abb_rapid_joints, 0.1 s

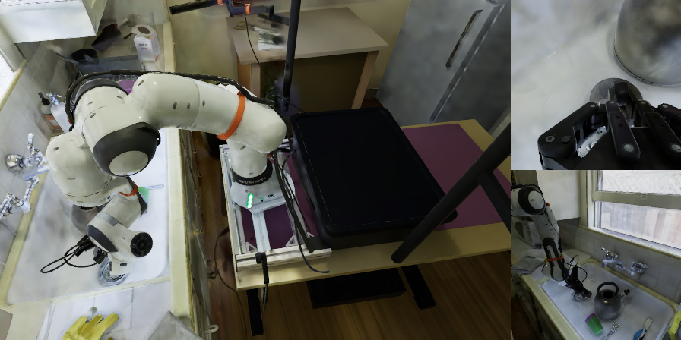R joints 27 55 -11 -117 -124 143 3, 547 38 69, 62 -41 -66, -60 -80 -6, 17. Camera 81 607 1058, -11 -64 -76, -99 17 0
MoveAbsJ [26.9,55.2,-11.5,-116.7,-124.3,143.2,3.1], vmax, fine, tool0;
g_MoveTo 16.9;

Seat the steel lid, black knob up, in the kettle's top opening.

MoveAbsJ [25.3,46.4,-11.9,-124.0,-113.0,147.2,1.1], vmax, fine, tool0;
g_MoveTo 0.4;
